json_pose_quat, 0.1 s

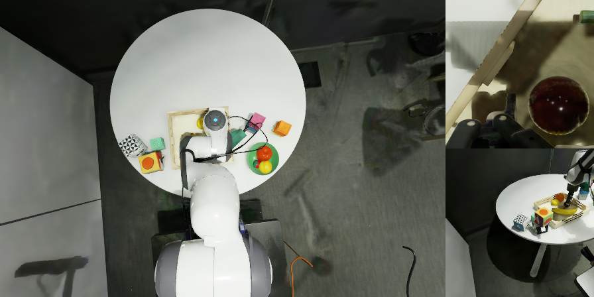R 622 -63 42, 0 0 -100, -59 80 0, 77. Camera 465 -69 1020, 10 -2 -100, -11 -99 1
{"arm": {"position": [0.622, -0.063, 0.042], "rotation": [0.002, -0.312, 0.950, 0.002], "gripper": 0.077}}

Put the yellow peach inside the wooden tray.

{"arm": {"position": [0.594, -0.074, 0.104], "rotation": [-0.015, -0.292, 0.956, 0.009]}}
